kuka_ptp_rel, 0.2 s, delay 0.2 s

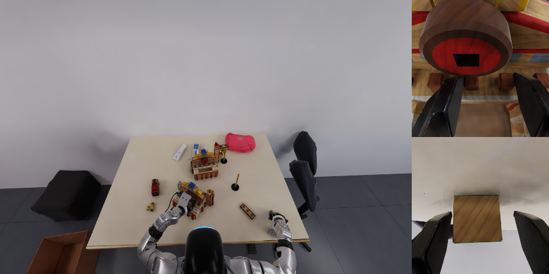R joints -7 -74 4 22 -95 -29 8, 281 -420 17, 63 -28 -72, 42 91 2, 56. L joints -35 43 -13 -30 -70 61 25, 322 76 94, 74 -44 -51, -51 -86 0, 45. Camera -61 -8 1004, 70 1 -72, 2 -100 1

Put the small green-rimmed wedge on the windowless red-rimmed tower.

R: PTP_REL {A1 -0.22, A2 -0.12, A3 0.20, A4 0.42, A5 -0.11, A6 -0.07, A7 -0.37}
R: GRIP(53.1)
L: GRIP(0.0)
